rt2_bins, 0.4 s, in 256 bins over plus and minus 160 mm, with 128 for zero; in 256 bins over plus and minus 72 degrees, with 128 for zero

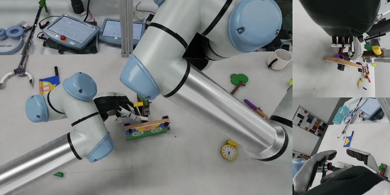R 659 -85 369, 37 87 -33, 46 -48 -74, 24, tips 24 110 202, 29 146 205, 11 102 144, -14 105 142, -31 108 141. L 515 -36 118, -43 -84 -34, 72 -9 -69, 13, tips -28 104 208, -30 132 208, -15 98 148, 10 103 143, 26 109 141. Camera 189 -13 804, 52 -6 -85, -5 -100 4

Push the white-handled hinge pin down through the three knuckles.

0 128 128 128 128 128 128 173 128 128 128 128 128 128 128 128 128 128 128 128 128 128 128 128 129 124 128 128 128 255 128 128 128 128 128 128 128 128 128 128 128 128 128 128 128
